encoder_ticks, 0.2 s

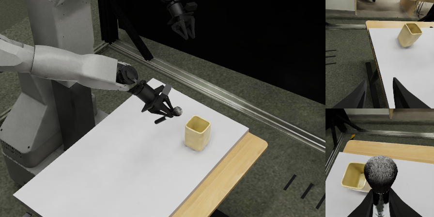R joints -12 -28 53 84 -55 -12 -25, 550 -40 227, 72 29 -64, 22 -96 -19, 19. L joints -17 66 -43 -96 65 -22 -1, 357 357 240, 78 -36 -50, -28 -93 23, 36. Torso joints -100. Base. Camera 1333 -1146 1581, -42 57 -70, 80 59 0
1911,1733,2649,3000,1419,1909,1766,19,1851,2799,1557,959,2783,1803,2034,36,-100,0,0,2048

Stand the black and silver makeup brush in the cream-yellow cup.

1887,1753,2673,2963,1462,1940,1789,12,1851,2799,1557,959,2783,1803,2034,36,-100,0,0,2048
